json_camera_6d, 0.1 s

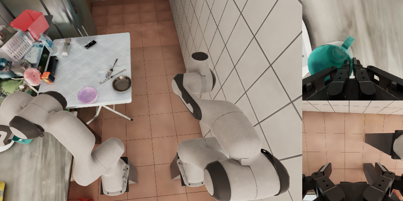R 221 -21 982, 4 52 85, 12 85 -52, 85. L -848 234 1105, -1 51 86, 100 -1 1, 5. Camera 1164, -2 -48 -88
{"right": {"position": [0.221, -0.021, 0.982], "rotation": [0.992, -0.124, 0.029, 0.121, 0.846, -0.520], "gripper": 0.085}, "left": {"position": [-0.848, 0.234, 1.105], "rotation": [-0.011, -0.862, 0.508, 1.000, -0.007, 0.010], "gripper": 0.005}}

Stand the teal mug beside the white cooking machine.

{"right": {"position": [0.221, -0.021, 0.982], "rotation": [0.992, -0.124, 0.029, 0.121, 0.846, -0.520], "gripper": 0.085}, "left": {"position": [-0.850, 0.238, 1.105], "rotation": [-0.010, -0.877, 0.480, 1.000, -0.008, 0.007], "gripper": 0.000}}
